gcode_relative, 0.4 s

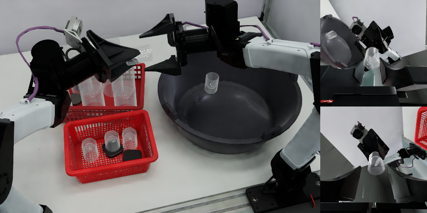R 268 -15 313, 19 98 -10, -38 -2 -92, 75. L 269 20 306, 35 -93 13, -39 -2 92, 40. Camera -434 140 885, 67 -18 -72, -26 -97 0

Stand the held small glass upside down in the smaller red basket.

T1 G91 G1 X-0.2 Y-4.6 Z-0.4 A0.0 B0.0 C0.0 S74.9
T2 G91 G1 X-0.1 Y2.8 Z0.3 A0.0 B0.0 C0.0 S0.0
